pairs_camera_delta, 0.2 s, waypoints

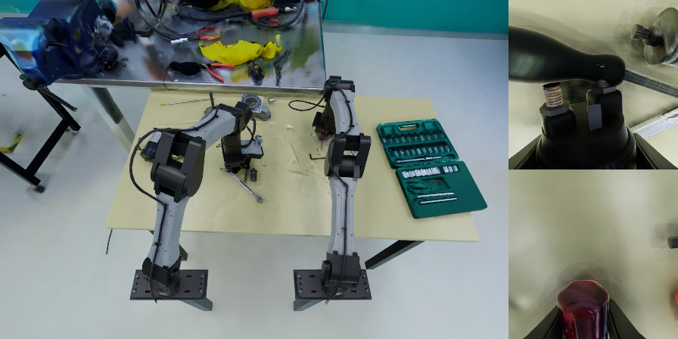R 265 -127 1042, 2 48 88, 93 31 -19, 26. L -71 -19 963, -1 53 85, 21 83 -52, 54. Camera 845, -1 -51 -86

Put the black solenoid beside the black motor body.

R: position x=+1 y=-2 z=-4 grip=+15 | L: position x=+0 y=+0 z=+0 rotation rx=-0.1 ry=+0.0 rz=+0.0 grip=-41
